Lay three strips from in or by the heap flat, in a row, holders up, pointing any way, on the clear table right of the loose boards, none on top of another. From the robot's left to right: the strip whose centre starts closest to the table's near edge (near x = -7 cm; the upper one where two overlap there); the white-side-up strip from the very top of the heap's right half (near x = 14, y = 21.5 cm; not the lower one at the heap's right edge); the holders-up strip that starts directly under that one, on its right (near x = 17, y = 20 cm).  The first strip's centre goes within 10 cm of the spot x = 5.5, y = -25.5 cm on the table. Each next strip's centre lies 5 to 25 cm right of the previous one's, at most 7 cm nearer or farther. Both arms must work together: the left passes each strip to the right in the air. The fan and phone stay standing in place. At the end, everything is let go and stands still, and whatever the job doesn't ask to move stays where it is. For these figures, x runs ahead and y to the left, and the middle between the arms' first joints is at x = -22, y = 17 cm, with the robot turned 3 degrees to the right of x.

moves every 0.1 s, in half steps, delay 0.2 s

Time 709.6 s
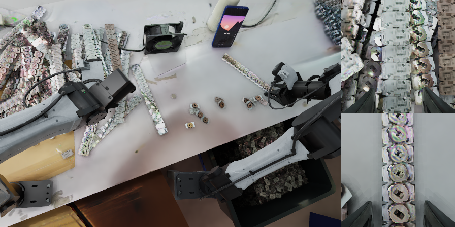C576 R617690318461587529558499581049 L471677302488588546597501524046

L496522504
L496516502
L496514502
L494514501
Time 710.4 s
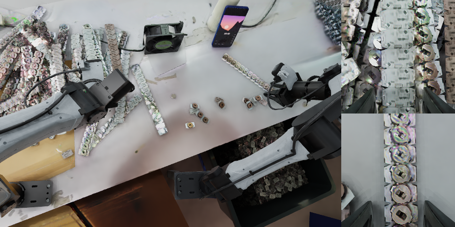C576 R617690318461587529558499581049 L471681303488588545597502523046

hold
hold
hold
hold
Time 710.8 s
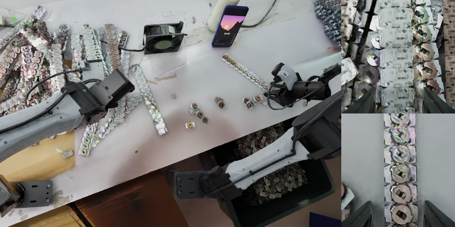C576 R617690318461587529558499581049 L471681303488589545597501523046

hold
L498500500500500502460
L498500500500500502460
L498500500500500502472
L498498500502500502472
L498500500502500502472
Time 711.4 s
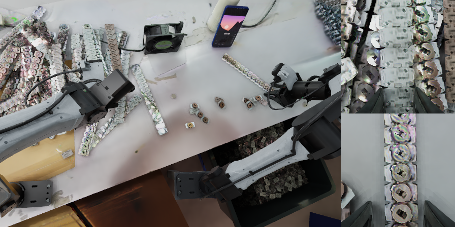C576 R617690318461588529558499581049 L471681303488589545597501523030

R498482500500500502500 L500486500
R494464499 L500472500
R478442496495504510514 L504450500502500496490
R462422496492508517514 L510428501503500490490
R444418493488514525521 L522412502506500478490
R425422491485516533514 L534400501509502467490
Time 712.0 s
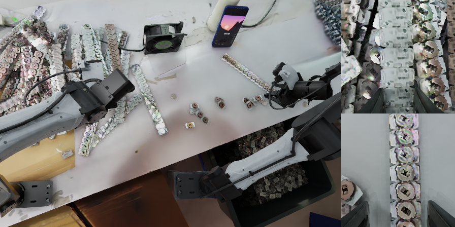C576 R616685316460588527559502580062 L470679302487589543597504523030

R409432489482516541507 L542406498510502459490
R403438489482518545500 L547418496510504455490
R399444487480520546500 L549432496509504451490
R397446484479522548500 L553442497509502449490
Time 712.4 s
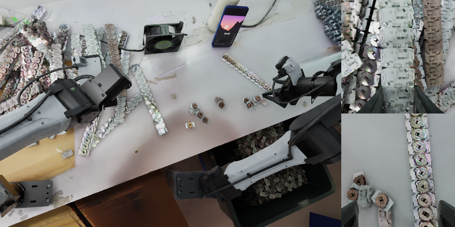C576 R607675315452585523564516576076 L474669301500589546597489520030

R393448484479524550500 L553452497509502447490
R395450486479524550500 L554454499511502445490
R395452486479524550500 L556452501511502443490
R397452488479524550500 L560446506514502441490
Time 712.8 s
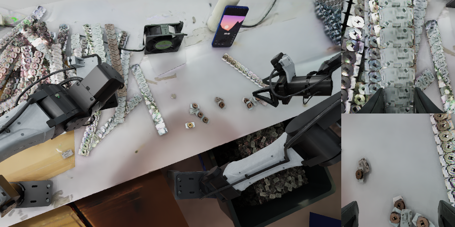C576 R595670312440578520565533568076 L479665299516587546594473518030

R398452491477524550500 L564440508514502439490
R400450493477526550500 L564438508516502439490
R400450493477526550500 L564434508516502437490
R400450491477526550500 L564430506516502437490
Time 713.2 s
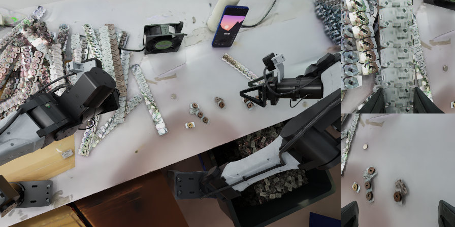C576 R580665309427566518563555556076 L485664297536580547586451517030

R404450493479526550500 L566426506516504437490
R406450495479528550500 L566422506518504435490
R408450497479528548500 L566420506518504435490
R410448500477528548500 L566418504518504435490
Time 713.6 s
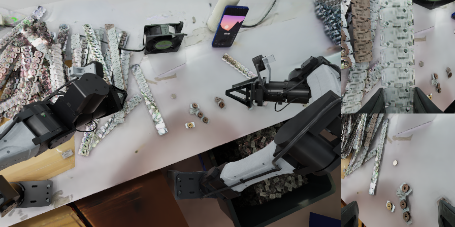C576 R565661305417552519555572542076 L491663297552570549573434516030

R411450502479528548500 L566412504518506433490
R415452504479528548500 L566410502520506434490
R417454506480528546500 L566412500520508434490
R421454509482528546500 L566414498518508433490
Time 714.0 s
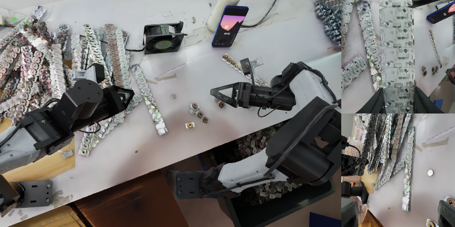C576 R553656302410539521544585529076 L495661297564557551559421515030

R421454511482530546500 L564418498518508435490
R422454513482530546500 L561414496518508435490
R424454517484528547500 L559410493518508433490
R427448525483526551500 L557406493520508432490
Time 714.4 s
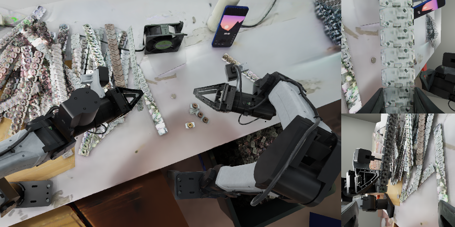C576 R536652298407525528530595512076 L503658296576538552538408511030

R419446529481524552500 L555406491520508434490
R406436519483520555500 L547404488520508436490
R403420511489518553500 L537404489519506444490
R399410511496516548500 L523410492516506455490
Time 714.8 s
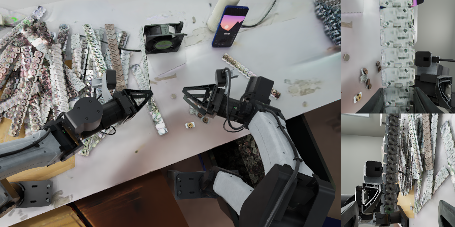C576 R531655300409520535522598500076 L511656296583519552518402508030

R401404511502516542500 L513420493515504467490
R407400509506514539500 L509432493512504475490
R419400511511514537500 L507444493512504479490
R439404512515512532500 L507450493510504483490
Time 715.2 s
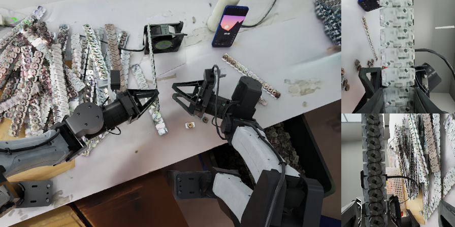C576 R523656301408518536515598491076 L513651295585508552507400504030

R458414518518512526500 L507452493510504483490
R476432524518510518500 L505460492507504487490
R486456525517508512500 L505466494507502489490
R486472523514506505500 L502476496505502492490
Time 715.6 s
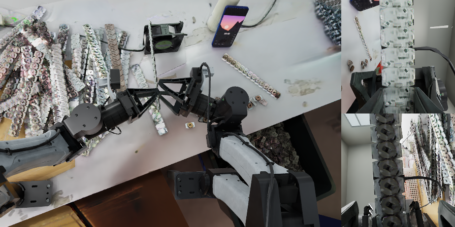C576 R514648301408507538504600492076 L513648295586503552502400502030

R486480519512504503500 L502482498505502494490
R489478515514502501500 L500488500
R493478515516502501500 L500494500
R495478514516502501500
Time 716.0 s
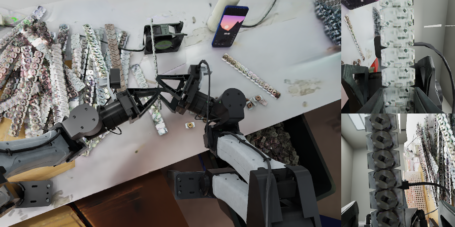C576 R512647302409506540502600491076 L514645295586499551499400500030

R497478514516500501500
R497478512514500501500
R495478512514500501500
R497478510514500501500
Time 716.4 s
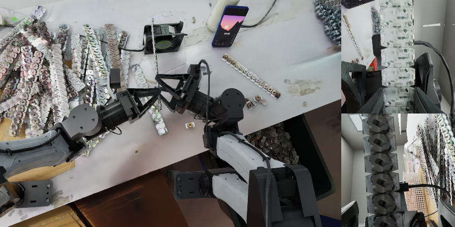C576 R512647303409505541502600492076 L514645294586499551499400500030

R497484506512500501500
R500490502506500501500
R500496500
hold
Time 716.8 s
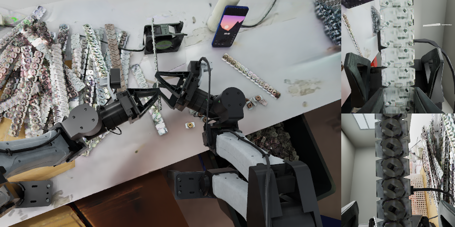C576 R512645304409503541502600497076 L514645294586499551499400500030

hold
R500498504502498500474
R499496508504498498474
R499496506504498498460
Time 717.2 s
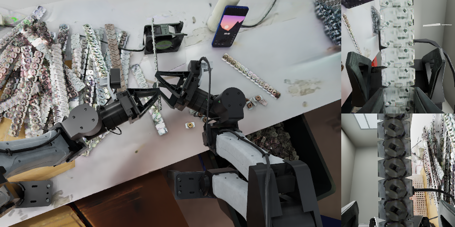C576 R512645304409502541501600497070 L514645294586499551499400500030

R502500502502498498460
R502506498500498498463
R502504498500498500471 L500506500
R502504500500500500471 L500506500
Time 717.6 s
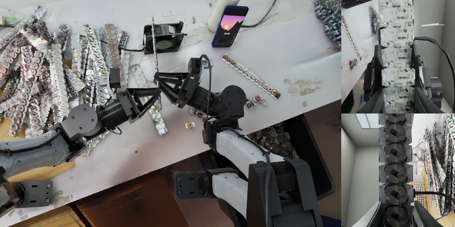C576 R512643305409502541501600499030 L514644294586497551498400499030

R502504500500500500471 L500506500
L500506500498500504518
L500504500498500502518
L500504500498500502516
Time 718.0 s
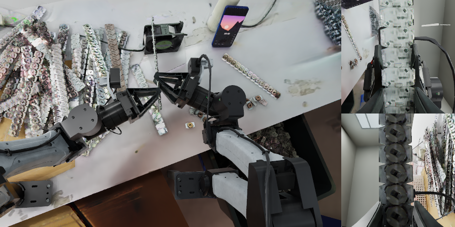C576 R512644305409502541501600499030 L514644294586498551498400499031

hold
hold
hold
R517504494500498498490 L490500495
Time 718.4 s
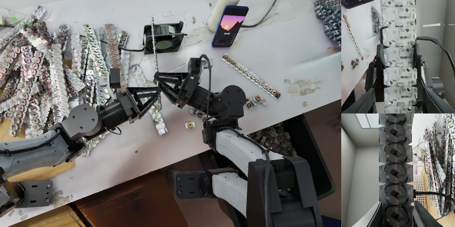C576 R512644305409502541501600499030 L514645294586499551499400500046

R535504493 L481500490500500502500
R559508487503496492490 L463506489497498510500
R570512478503494488490 L449516487496496518500
R575516469506488482490 L444530499493494528500
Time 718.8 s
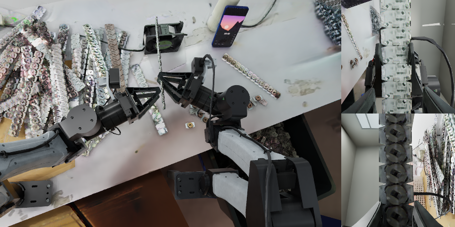C576 R515644306409502542502600500030 L513644294586498550498400500046

R574522465504484480490 L447542505491494535500
R571526466502480478490 L455554512488494541500
R570534460500478478490 L459564512486496545500
R581542451498478476490 L462566515486496547500
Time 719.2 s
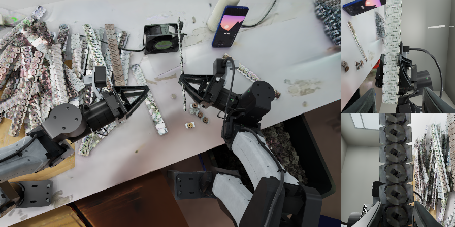C576 R530644306410509543514599509030 L504641294584507554508400500046

R598542443501478472490 L466558517488496545500
R615530434507476469490 L470546519490494543500
R625516427513472463490 L470542521490494543500
R634508422516466459490 L470542523490494543500
